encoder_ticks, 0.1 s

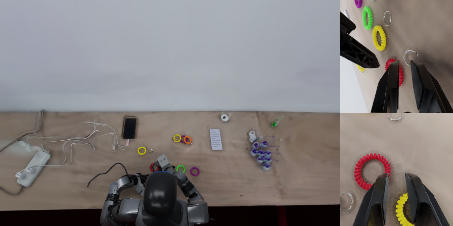R joints -31 -6 33 -15 37 67 -24, 267 37 32, 53 43 -73, 61 -80 -3, 20. L joints 3 38 3 -10 49 -54 -36, 194 90 28, 35 -71 -61, -42 46 -78, 14. Camera -92 -14 1211, 52 2 -85, 6 -100 2
1693,1979,2421,1878,2474,2810,1776,20,2088,2486,2081,1929,2606,1437,1634,14

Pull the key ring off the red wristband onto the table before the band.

1774,1858,2335,1729,2510,2809,1803,19,2093,2489,2081,1924,2601,1437,1630,14
